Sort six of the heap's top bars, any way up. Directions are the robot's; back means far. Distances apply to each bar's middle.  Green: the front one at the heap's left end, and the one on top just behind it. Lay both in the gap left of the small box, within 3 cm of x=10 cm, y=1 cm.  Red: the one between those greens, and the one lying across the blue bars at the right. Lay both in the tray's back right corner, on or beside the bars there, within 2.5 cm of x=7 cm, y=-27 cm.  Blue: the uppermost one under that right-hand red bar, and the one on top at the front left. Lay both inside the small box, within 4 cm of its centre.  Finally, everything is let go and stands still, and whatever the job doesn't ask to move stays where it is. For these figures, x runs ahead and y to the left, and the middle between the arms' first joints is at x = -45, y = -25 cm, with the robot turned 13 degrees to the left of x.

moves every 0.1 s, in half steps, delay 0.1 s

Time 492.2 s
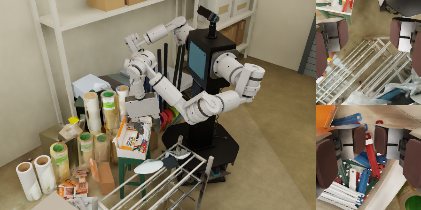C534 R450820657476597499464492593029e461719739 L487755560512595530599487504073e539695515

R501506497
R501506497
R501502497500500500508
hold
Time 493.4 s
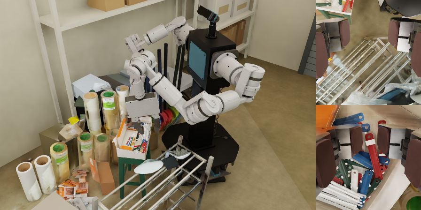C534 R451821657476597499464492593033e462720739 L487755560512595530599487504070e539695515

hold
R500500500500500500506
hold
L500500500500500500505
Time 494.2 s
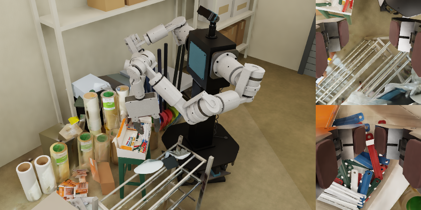C534 R451821657476597499464492593029e462720739 L487755560512595530599487504072e539695515

hold
hold
R500500500500500500507
hold
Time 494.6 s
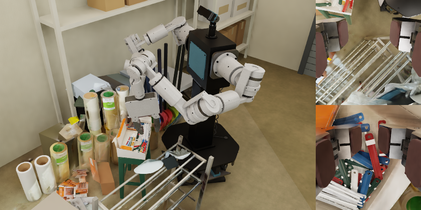C534 R451821657476597499464492593032e462720739 L487755560512595530599487504073e539695515

hold
R500500500500500500507
hold
hold
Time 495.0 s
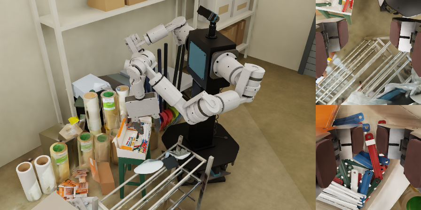C534 R451821657476597499464492593028e462720739 L487755560512595530599487504072e539695515

R500500500500500500507
hold
hold
R500500500500500500506
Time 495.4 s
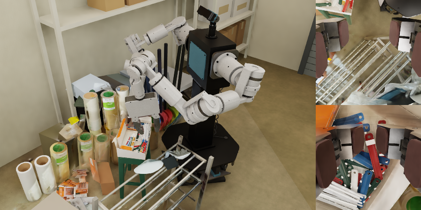C534 R451821657476597499464492593031e462720739 L487755560512595530599487504070e539695515

hold
hold
R500500500500500500505
hold
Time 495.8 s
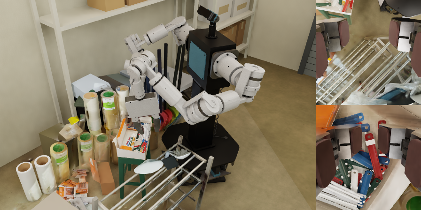C534 R451821657476597499464492593029e462720739 L487755560512595530599487504070e539695515

R500500500500500500506
hold
R500502500
R497504504500500500505
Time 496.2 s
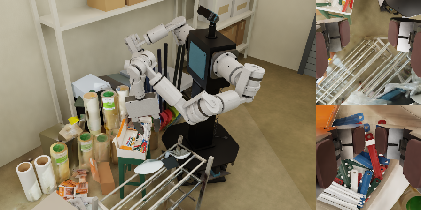C534 R451821657476597499464492593029e462720739 L487755560512595530599487504070e539695515

R497504504
hold
R500502500500500500507
R500504500
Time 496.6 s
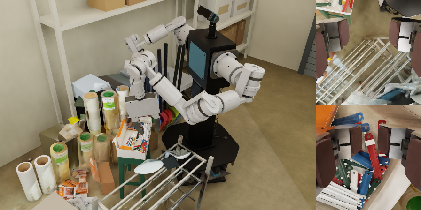C534 R450821657476597499464492593033e462720739 L487755560512595530599487504072e539695515

R500504500
R500504500500500500507
R500506500
R500506500
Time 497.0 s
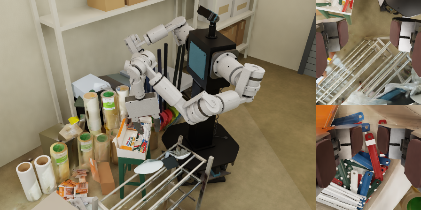C534 R451822657476597499464492593028e462720739 L487755560512595530599487504073e539695515

R500506500500500500508
R502506499
R502504499
R500504500500500500508
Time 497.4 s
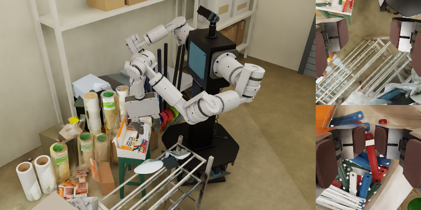C534 R450823657476597499464492593028e462721739 L487755560512595530599487504071e539695515

hold
hold
hold
hold
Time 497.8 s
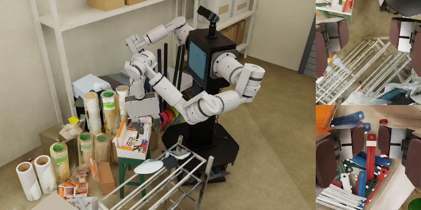C534 R451823657476597499464493593031e462721739 L487755560512595530599487504070e539695515

hold
hold
hold
hold
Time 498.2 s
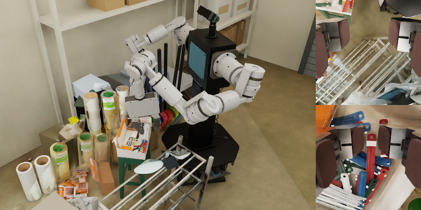C534 R451823657476597499464493593031e462721739 L487755560512595530599487504070e539695515

hold
hold
hold
hold
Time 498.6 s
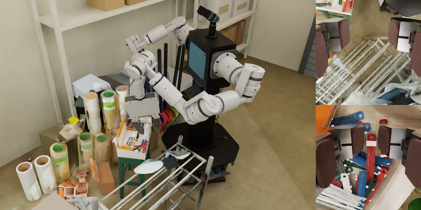C534 R451823657476597499464493593031e462721739 L487755560512595530599487504071e539695515

hold
hold
hold
hold
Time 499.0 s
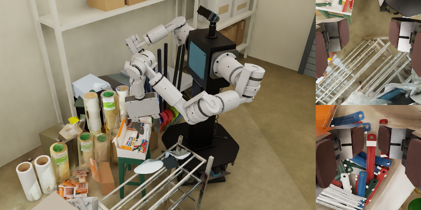C534 R451823657476597499464493593031e462721739 L487755560512595530599487504072e539695515

hold
hold
hold
hold
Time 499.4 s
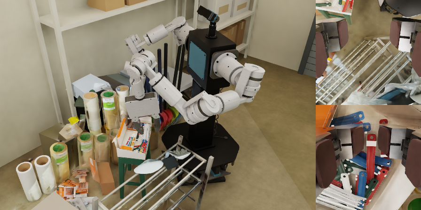C534 R451823657476597499464493593031e462721739 L487755560512595530599487504073e539695515

hold
hold
hold
hold
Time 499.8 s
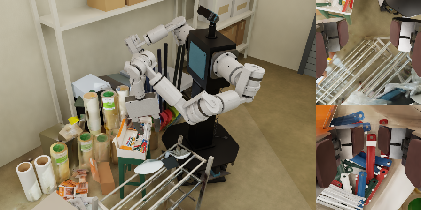C534 R451823656476597499464493593031e462721739 L487755560512595530599487504071e539695515

hold
hold
hold
hold
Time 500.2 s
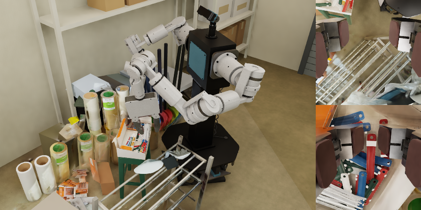C534 R451823656476597499464493593031e462721739 L487755560512595530599487504070e539695515

hold
hold
hold
hold
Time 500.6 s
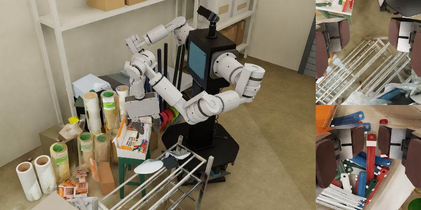C534 R451823656476597499464493593031e462721739 L487755560512595530599487504070e539695515

hold
hold
hold
hold
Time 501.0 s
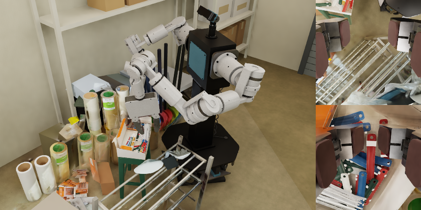C534 R451823656476597499464493593031e462721739 L487755560512595530599487504071e539695515

hold
hold
hold
hold
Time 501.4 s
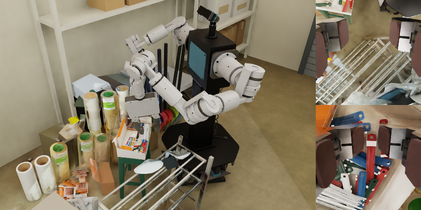C534 R451823656476597499464493593031e462721739 L487755560512595530599487504073e539695515

hold
hold
hold
hold
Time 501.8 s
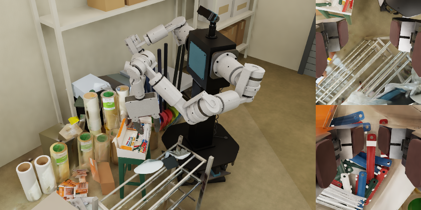C534 R451823656476597499464493593031e462721739 L487755560512595530599487504073e539695515

hold
hold
hold
hold
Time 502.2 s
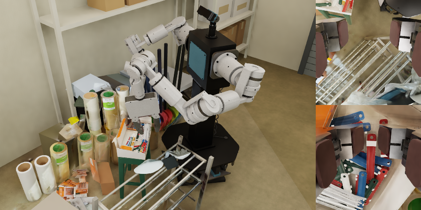C534 R451823656476597499464493593031e462721739 L487755560512595530599487504072e539695515

hold
hold
hold
hold
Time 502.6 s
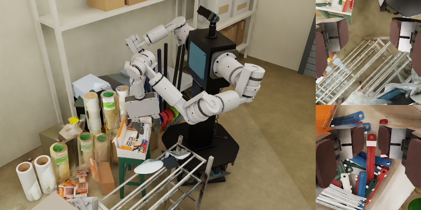C534 R451823656476597499464493593031e462721739 L487755560512595530599487504070e539695515

hold
hold
hold
hold
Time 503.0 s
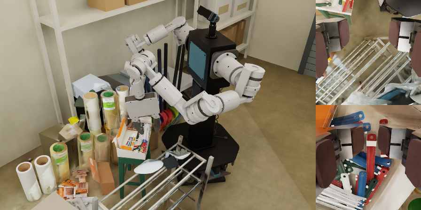C534 R451823656476597499464493593031e462721739 L487755560512595530599487504070e539695515

hold
hold
hold
hold
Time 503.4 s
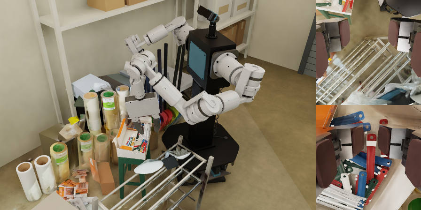C534 R451823656476597499464493593031e462721739 L487755560512595530599487504070e539695515

hold
hold
hold
hold
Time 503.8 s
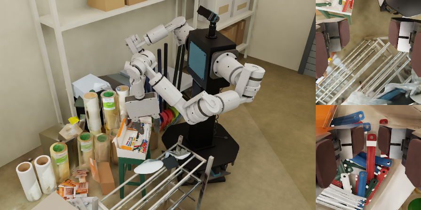C534 R451823656476597499464493593031e462721739 L487755560512595530599487504071e539695515

hold
hold
hold
hold
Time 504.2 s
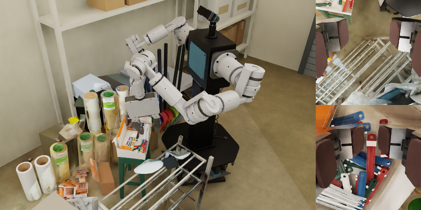C534 R451823656476597499464493593031e462721739 L487755560512595530599487504073e539695515

hold
hold
hold
hold
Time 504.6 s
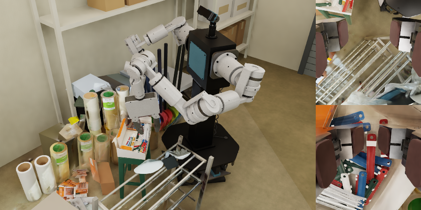C534 R451823656476597499464493593031e462721739 L487755560512595530599487504073e539695515

hold
L500500500500500500505
hold
hold
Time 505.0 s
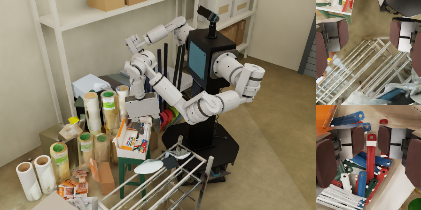C534 R451823656476597499464493593031e462721739 L487755560512595530599487504071e539695515

hold
hold
hold
hold
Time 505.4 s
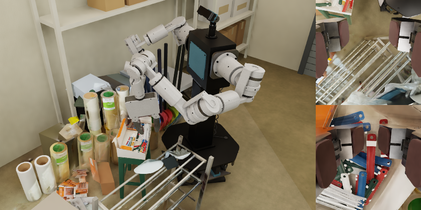C534 R451823656476597499464493593031e462721739 L487755560512595530599487504070e539695515

hold
R500502500500500500493
R500502500500500500493
hold
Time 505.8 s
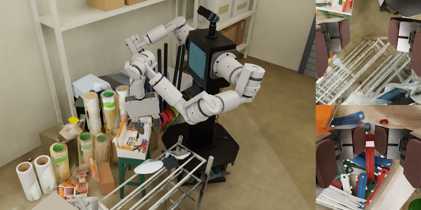C534 R450824656476597498464493593023e462721739 L487755560512595530599487504070e539695515

hold
hold
hold
hold
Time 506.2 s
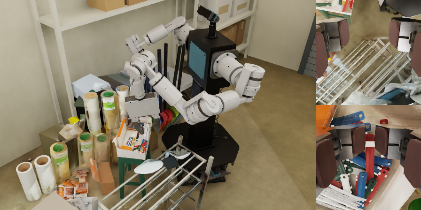C534 R450824656476597498464493593023e462721739 L487755560512595530599487504072e539695515

hold
hold
hold
hold
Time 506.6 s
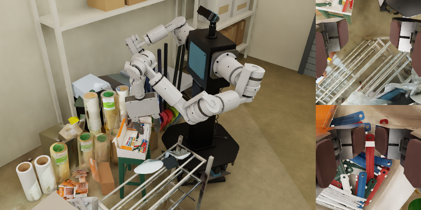C534 R450824656476597498464493593023e462721739 L487755560512595530599487504073e539695515

hold
hold
R500502500500500500493
R500502500500500500493
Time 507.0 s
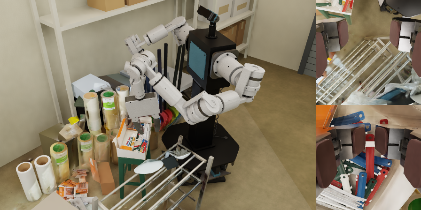C534 R450824656476597498464493593021e462721739 L487755560512595530599487504072e539695515

hold
R500502500500500500505
hold
hold
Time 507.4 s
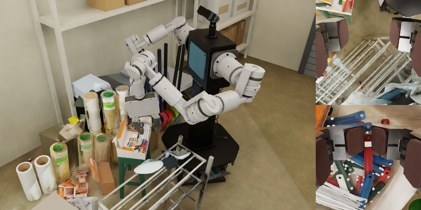C534 R451824656476597498464493593016e462721739 L487755560512595530599487504071e539695515

hold
hold
hold
hold
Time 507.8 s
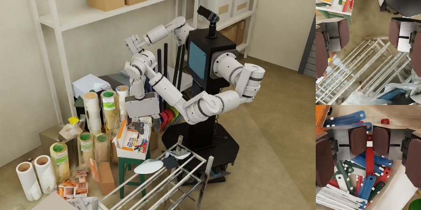C534 R451824656476597498464493593016e462721739 L487755560512595530599487504070e539695515

hold
hold
hold
hold
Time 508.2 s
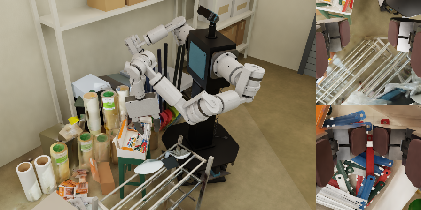C534 R451824656476597498464493593016e462721739 L487755560512595530599487504070e539695515

hold
hold
hold
hold
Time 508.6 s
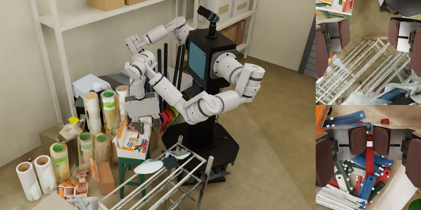C534 R451824656476597498464493593016e462721739 L487755560512595530599487504071e539695515

hold
hold
hold
hold
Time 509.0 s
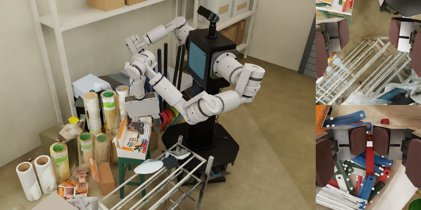C534 R451824656476597498464493593016e462721739 L487755560512595530599487504072e539695515

hold
hold
hold
hold
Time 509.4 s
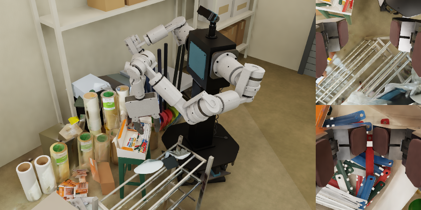C534 R451824656476597498464493593016e462721739 L487755560512595530599487504073e539695515

hold
hold
hold
hold
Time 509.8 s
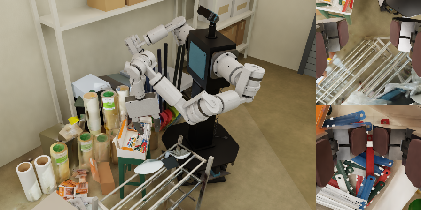C534 R451824656476597498464493593016e462721739 L487755560512595530599487504071e539695515

hold
hold
hold
hold
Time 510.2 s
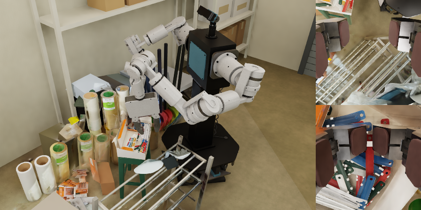C534 R451824656476597498464493593016e462721739 L487755560512595530599487504070e539695515

hold
hold
hold
hold
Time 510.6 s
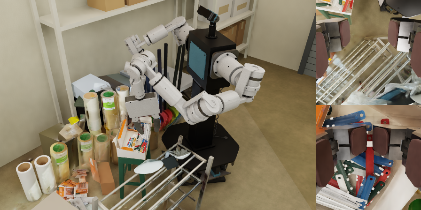C534 R451824656476597498464493593016e462721739 L487755560512595530599487504070e539695515

hold
hold
hold
hold
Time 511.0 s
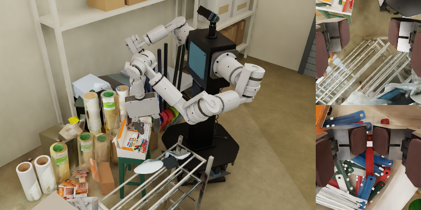C534 R451824656476597498464493593016e462721739 L487755560512595530599487504071e539695515

hold
hold
hold
hold
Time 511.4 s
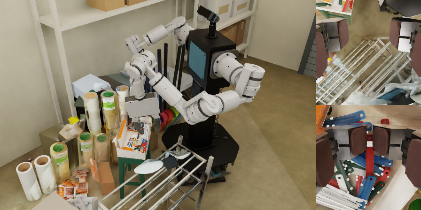C534 R451824656476597498464493593016e462721739 L487755560512595530599487504073e539695515

hold
hold
hold
hold
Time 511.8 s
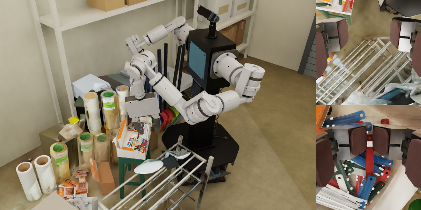C534 R451824656476597498464493593016e462721739 L487755560512595530599487504073e539695515

hold
hold
hold
hold
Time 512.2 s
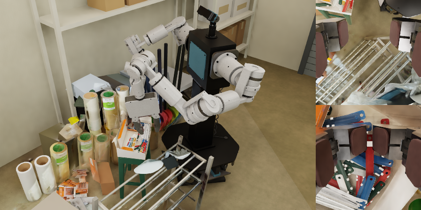C534 R451824656476597498464493593016e462721739 L487755560512595530599487504072e539695515

hold
hold
hold
hold
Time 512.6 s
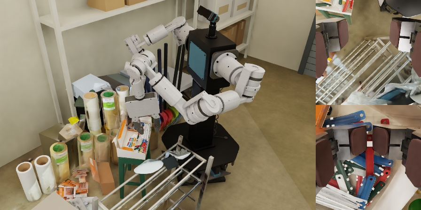C534 R451824656476597498464493593016e462721739 L487755560512595530599487504071e539695515

hold
hold
hold
hold
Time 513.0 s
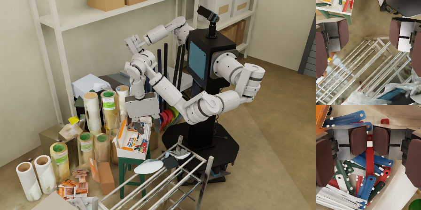C534 R451824656476597498464493593016e462721739 L487755560512595530599487504070e539695515

hold
hold
hold
hold
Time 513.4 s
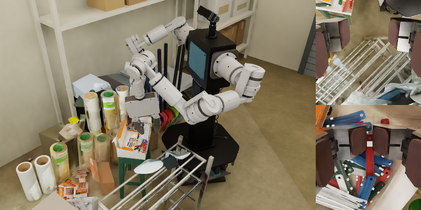C534 R451824656476597498464493593016e462721739 L487755560512595530599487504070e539695515

hold
hold
R500496500
R499492498
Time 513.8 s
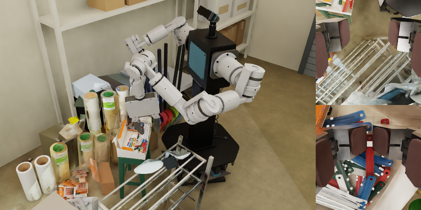C534 R451824656476597498464493593016e462721739 L487755560512595530599487504071e539695515

R498492496498500510500
R499494498496498520500
R503492496497494521500
R501490493499494521500
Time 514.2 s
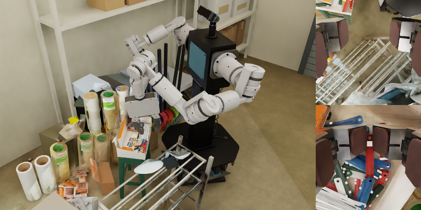C534 R450823656467594497465491593016e462721739 L487755560512595530599487504073e539695515

R500488487500488518500
R501488484501484515500
R504488485502482510500
R508488483504478505500
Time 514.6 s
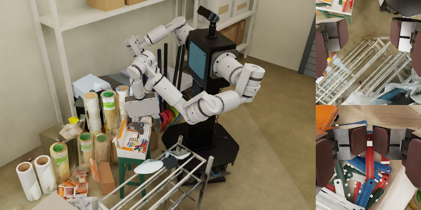C534 R450821654457590494458486590016e463721736 L487755560512595530599487504073e539695515

R507488486505478502500
R505490491504478503500
R506490493504478503500
R508490494503478501500
